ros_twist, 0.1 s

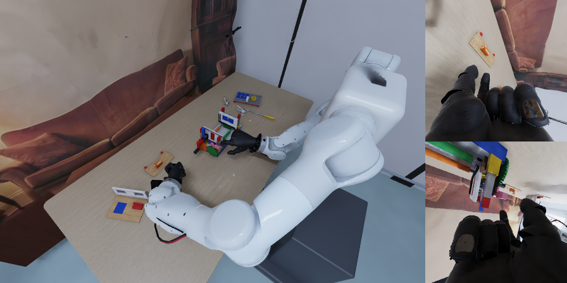R 375 84 121, 44 68 -58, -80 1 -60, 43, tips 1 -124 193, 2 -174 196, -6 -136 119, 4 -135 105, 26 -135 103. L 507 353 97, 59 7 -80, 13 -99 1, 23, tips 18 137 190, 19 170 187, -2 143 106, 14 142 90, 40 133 86. Camera 75 610 843, 39 -54 -75, -81 -59 0

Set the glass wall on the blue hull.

right_twist: {linear: {x: 0.027, y: -0.044, z: 0.047}, angular: {x: 0.01, y: 0.46, z: 0.03}}
right_gripper: {position: 0.045}
right_thumb: {thumb_x: 0.000, thumb_y: 0.000, thumb_z: 0.000}
right_index: {index_x: 0.000, index_y: 0.000, index_z: 0.000}
right_middle: {middle_x: 0.000, middle_y: 0.000, middle_z: 0.000}
right_ring: {ring_x: 0.000, ring_y: 0.000, ring_z: 0.000}
right_little: {little_x: 0.000, little_y: 0.000, little_z: 0.000}
left_twist: {linear: {x: 0.059, y: 0.091, z: 0.012}, angular: {x: 0.00, y: -0.16, z: 0.28}}
left_gripper: {position: 0.021}
left_thumb: {thumb_x: 0.000, thumb_y: 0.000, thumb_z: 0.000}
left_index: {index_x: 0.000, index_y: 0.000, index_z: 0.000}
left_middle: {middle_x: 0.000, middle_y: 0.000, middle_z: 0.000}
left_ring: {ring_x: 0.000, ring_y: 0.000, ring_z: 0.000}
left_little: {little_x: 0.000, little_y: 0.000, little_z: 0.000}
